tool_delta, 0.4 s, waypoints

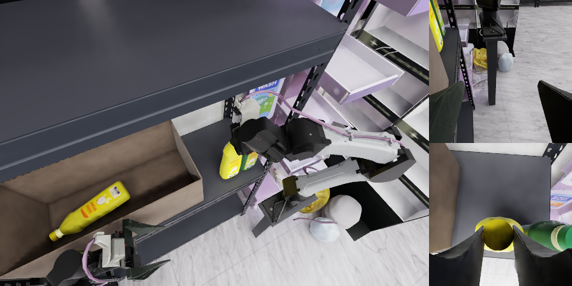R 69 537 367, -48 50 72, 84 2 54, 31. L -145 625 73, 95 -5 30, 29 -6 -95, 86. Camera 800, 0 84 55, 100 0 0

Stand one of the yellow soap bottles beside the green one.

R491497502501499498469 L501500500500500499501
